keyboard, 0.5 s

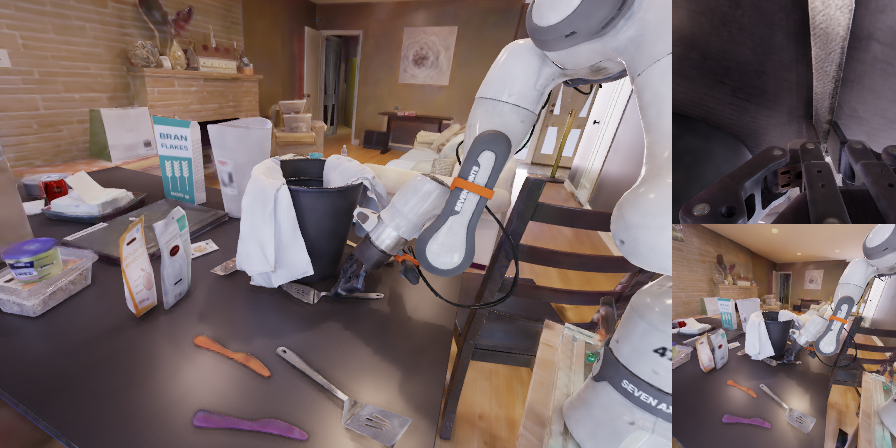R 27 463 640, -54 84 4, 2 6 -100, 13. Camera 480, 2 41 91, 100 -5 0

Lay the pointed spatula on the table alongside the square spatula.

> d50 r14 s46 k1 e4 l1 x13
